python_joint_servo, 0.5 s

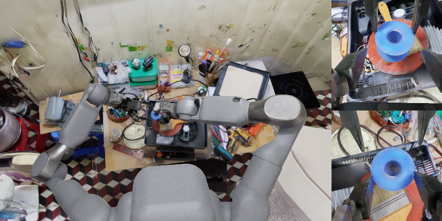R joints 53 60 -101 107 87 -28 0, 498 22 226, 31 41 -86, 94 -24 23, 52. L joints 8 -49 21 -81 -19 1 75, 508 66 236, -3 -77 -63, -94 24 -24, 68. Camera 5 19 1322, 43 -3 -90, -5 -100 1
right.servo_j([0.930, 1.041, -1.762, 1.859, 1.519, -0.492, -0.006])
right.gripper.move(0.052)
left.servo_j([0.142, -0.847, 0.361, -1.412, -0.332, 0.010, 1.312])
left.gripper.move(0.068)

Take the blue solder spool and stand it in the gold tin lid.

right.gripper.move(0.041)
left.servo_j([0.115, -0.846, 0.446, -1.408, -0.359, -0.002, 1.252])
